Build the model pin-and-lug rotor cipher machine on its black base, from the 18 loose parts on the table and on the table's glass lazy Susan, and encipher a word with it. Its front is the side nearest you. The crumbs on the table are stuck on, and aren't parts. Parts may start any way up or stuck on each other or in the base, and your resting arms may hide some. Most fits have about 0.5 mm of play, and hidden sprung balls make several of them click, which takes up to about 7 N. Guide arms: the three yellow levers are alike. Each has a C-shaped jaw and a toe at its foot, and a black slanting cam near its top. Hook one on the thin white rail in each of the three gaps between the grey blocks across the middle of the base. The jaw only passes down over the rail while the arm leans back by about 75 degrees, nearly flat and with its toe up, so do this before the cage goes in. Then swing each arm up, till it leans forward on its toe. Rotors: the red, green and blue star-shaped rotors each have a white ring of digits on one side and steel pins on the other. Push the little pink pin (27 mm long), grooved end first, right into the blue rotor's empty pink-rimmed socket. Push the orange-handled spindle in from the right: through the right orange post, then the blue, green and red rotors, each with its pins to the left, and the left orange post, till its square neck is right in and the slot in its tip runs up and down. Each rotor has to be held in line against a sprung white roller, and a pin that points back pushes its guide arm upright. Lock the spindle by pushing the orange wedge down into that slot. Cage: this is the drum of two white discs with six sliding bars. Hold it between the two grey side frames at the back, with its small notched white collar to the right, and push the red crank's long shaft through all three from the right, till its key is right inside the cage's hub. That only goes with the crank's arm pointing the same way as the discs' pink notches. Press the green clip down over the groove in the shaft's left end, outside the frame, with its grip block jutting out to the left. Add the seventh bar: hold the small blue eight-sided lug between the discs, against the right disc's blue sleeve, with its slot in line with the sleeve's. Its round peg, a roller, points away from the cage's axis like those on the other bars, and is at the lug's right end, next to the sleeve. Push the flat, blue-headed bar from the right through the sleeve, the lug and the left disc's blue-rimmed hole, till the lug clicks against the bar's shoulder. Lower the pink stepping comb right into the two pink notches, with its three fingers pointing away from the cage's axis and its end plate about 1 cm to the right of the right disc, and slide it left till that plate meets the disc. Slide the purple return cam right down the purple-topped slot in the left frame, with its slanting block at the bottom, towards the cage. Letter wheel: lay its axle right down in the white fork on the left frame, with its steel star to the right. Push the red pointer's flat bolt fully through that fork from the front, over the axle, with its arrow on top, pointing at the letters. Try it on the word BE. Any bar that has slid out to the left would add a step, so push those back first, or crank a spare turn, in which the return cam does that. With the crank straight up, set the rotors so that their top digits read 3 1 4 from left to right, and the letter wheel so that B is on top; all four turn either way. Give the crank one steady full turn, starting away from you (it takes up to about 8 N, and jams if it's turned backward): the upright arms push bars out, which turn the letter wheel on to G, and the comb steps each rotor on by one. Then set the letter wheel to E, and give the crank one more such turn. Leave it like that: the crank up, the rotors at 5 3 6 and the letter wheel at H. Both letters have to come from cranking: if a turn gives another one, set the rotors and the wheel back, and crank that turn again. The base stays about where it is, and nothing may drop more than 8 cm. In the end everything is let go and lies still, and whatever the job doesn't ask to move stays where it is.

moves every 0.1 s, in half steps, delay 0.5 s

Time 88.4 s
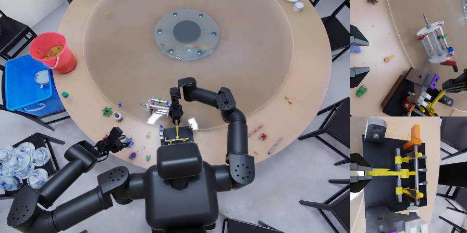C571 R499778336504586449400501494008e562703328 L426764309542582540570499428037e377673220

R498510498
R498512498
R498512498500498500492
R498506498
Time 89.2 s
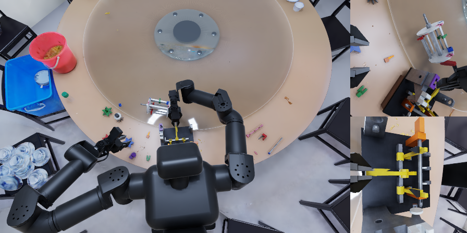C571 R498783335505586450400501492008e559706327 L426764309542582540570499428037e377673220

R500510502
R500510500
R500508500
R500510500
R500510500498500500492
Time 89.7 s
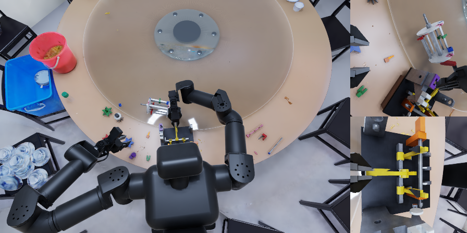C571 R498784335505586450400501492008e558707327 L426764309542582540570499428037e377673220

R500506500
hold
hold
hold
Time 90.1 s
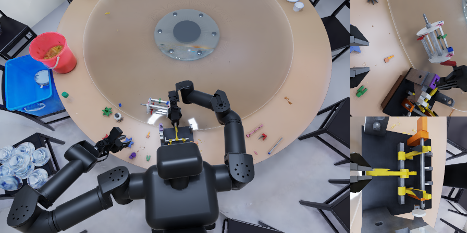C571 R498786335505586450400501492008e557708326 L426764309542582540570499428037e377673220

hold
R500504500
R500510500
R500512498
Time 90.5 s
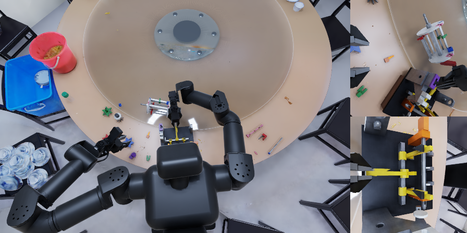C571 R498787335505586449400501492008e556709326 L426764309542582540570499428037e377673220

R500512498
R500510500
R500510500
R500510500
R500510500
R500506500
